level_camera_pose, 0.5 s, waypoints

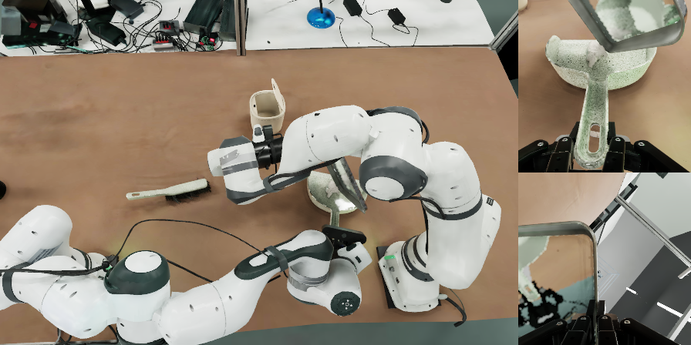R 204 867 521, 96 4 27, -15 -74 66, 6. L 258 1060 278, 15 72 68, 98 -1 -21, 28. Camera 1133, 1 90 43, 100 -1 0
R551717380596504527485426566006 L564765320515572568598499479028

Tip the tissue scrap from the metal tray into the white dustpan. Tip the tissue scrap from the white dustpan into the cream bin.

R546720377596494526479425562000 L565765320515572568598499479000
